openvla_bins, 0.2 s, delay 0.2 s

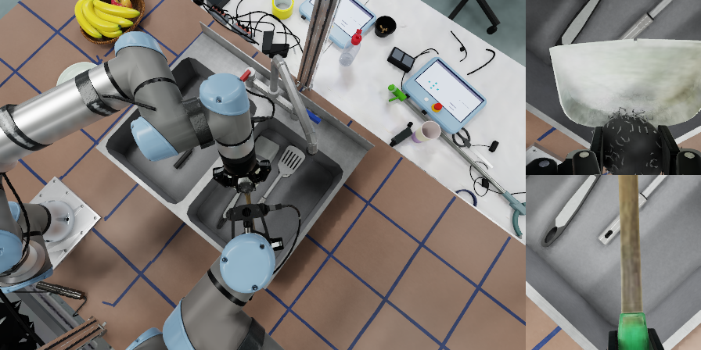R -19 180 662, 0 18 98, 99 -16 3, 22. L -45 31 678, 6 53 85, 99 -15 2, 40. Camera 976, -1 -18 -98

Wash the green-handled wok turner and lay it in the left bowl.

128 128 128 128 128 128 0 126 118 126 128 128 128 0
